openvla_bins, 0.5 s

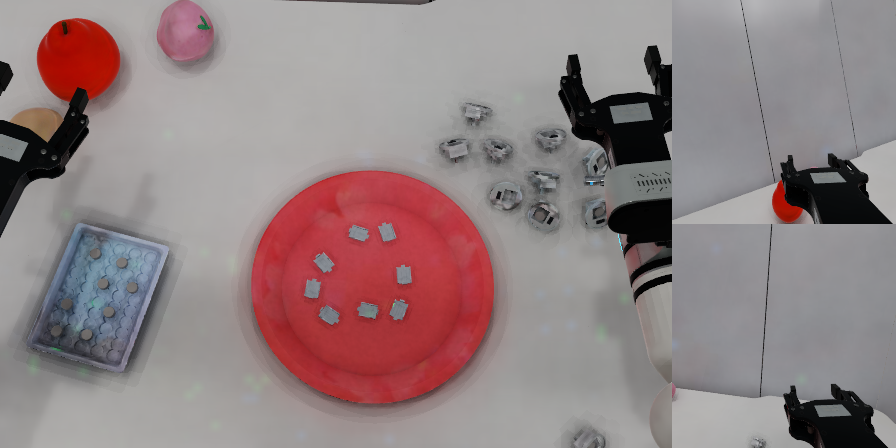R 246 -139 712, -3 -86 51, 99 -9 -9, 62. L -254 -112 687, 28 -88 38, 95 32 4, 62. Camera 780, 0 -36 -93

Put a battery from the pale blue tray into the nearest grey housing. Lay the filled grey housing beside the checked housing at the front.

121 144 129 92 127 133 167 121 164 131 101 114 162 80
